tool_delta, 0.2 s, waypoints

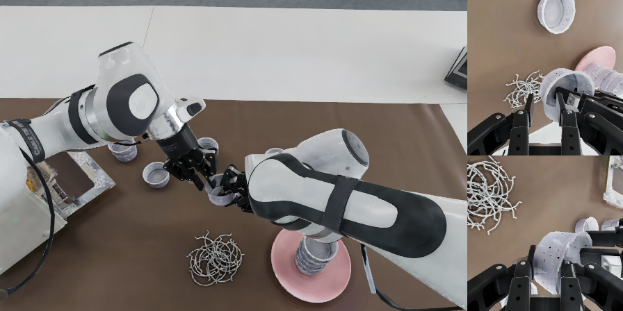R -8 649 320, -60 79 12, -64 -57 51, 25. L -55 624 344, 42 86 -30, 89 -46 -7, 32. Camera 792, 1 83 56, 100 -2 0

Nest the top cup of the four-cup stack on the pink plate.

R500500500500500500475 L498499504501502499468
